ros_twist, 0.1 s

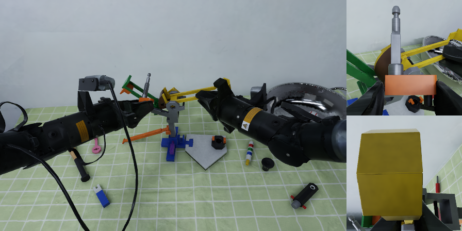R 410 -40 209, 77 60 -19, -5 -25 -97, 9. L 374 104 228, 64 -73 -24, -61 -68 41, 41. Camera 13 14 547, 71 4 -70, 0 -100 -7

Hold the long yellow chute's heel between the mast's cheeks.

right_twist: {linear: {x: 0.000, y: 0.000, z: 0.000}, angular: {x: 0.00, y: 0.00, z: 0.00}}
right_gripper: {position: 0.000}
left_twist: {linear: {x: 0.000, y: 0.000, z: 0.000}, angular: {x: 0.00, y: 0.00, z: 0.00}}
left_gripper: {position: 0.000}
